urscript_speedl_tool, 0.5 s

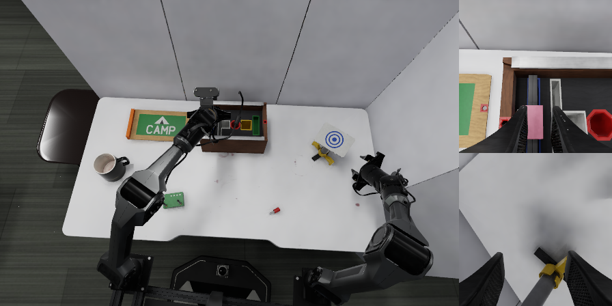R 474 896 315, 5 79 61, -46 56 -69, 49. L -64 813 487, 4 79 61, 100 -3 -4, 19. Camera 996, 0 93 38, 100 0 0

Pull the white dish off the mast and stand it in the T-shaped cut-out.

speedl(in_tool([-0.058, 0.032, 0.053, -0.26, -0.87, 0.78]), a=5) # right
rq_move(125) # right
speedl(in_tool([0.000, 0.000, -0.001, 0.00, 0.00, 0.00]), a=5) # left
rq_move(204) # left
